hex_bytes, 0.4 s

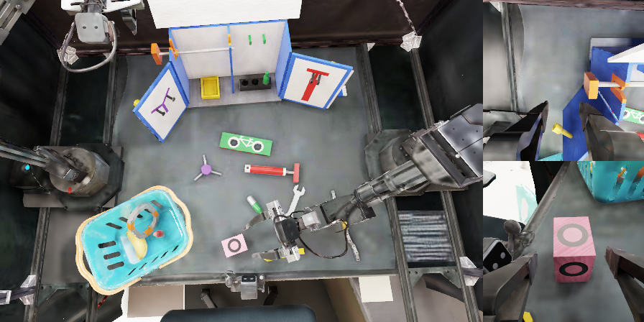R 21 735 -25, -89 33 -32, -35 -1 94, 62. L -271 521 446, 1 100 0, 100 -1 9, 32. Camera 814, -1 97 25, 100 1 0

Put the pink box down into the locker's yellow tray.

7498008C87F38088150788008008008008008007E5
